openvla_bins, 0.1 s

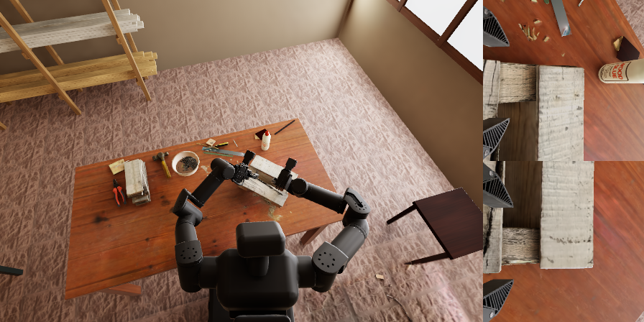R 245 148 1406, 17 24 96, 88 41 -25, 88. L 47 65 1465, 27 2 96, 87 42 -25, 88. Camera 1391, -1 -52 -86

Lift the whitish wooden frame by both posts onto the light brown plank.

128 129 129 128 128 128 208 128 128 129 128 128 128 209
